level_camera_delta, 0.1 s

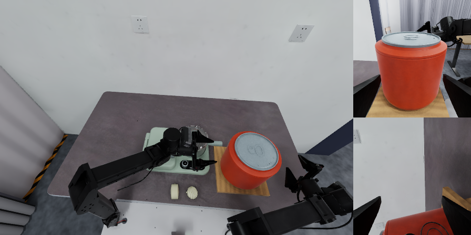R 496 631 270, 5 22 97, -10 97 -21, 88. L 150 584 301, 99 10 -4, -4 -1 -100, 88. Camera 877, 1 77 63, 100 -1 0

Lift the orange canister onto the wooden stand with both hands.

done
